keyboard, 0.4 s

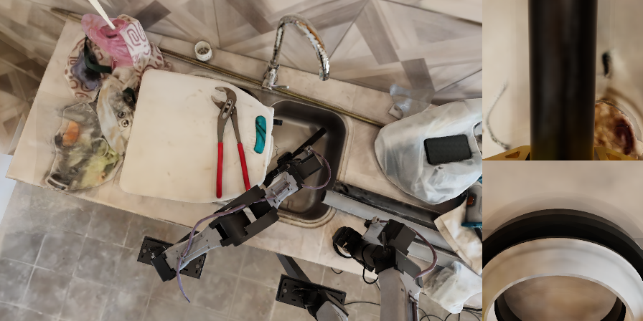R 345 832 -164, -2 100 -1, 79 1 -62, 76. L 188 984 124, 11 90 42, 65 26 -72, 27. Camera 858, 0 99 13, 100 0 0

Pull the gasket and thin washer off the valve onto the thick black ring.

R> x5 L> d1 r1 x27
